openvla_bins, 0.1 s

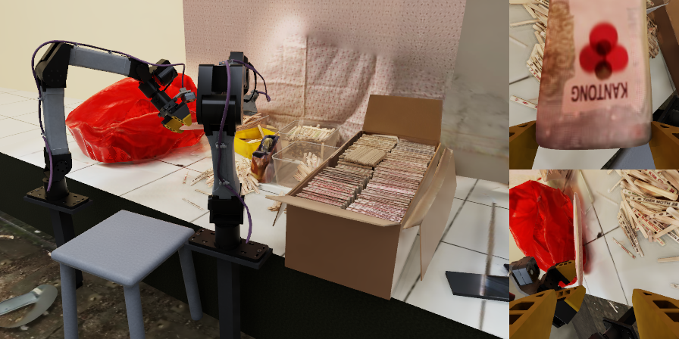R -107 -163 1337, -34 32 89, 26 94 -24, 61. L -231 -143 1436, 66 74 16, 41 -17 -90, 85. Camera 614, 0 -92 -38

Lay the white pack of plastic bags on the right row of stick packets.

126 129 129 128 128 129 166 128 128 127 127 129 127 121
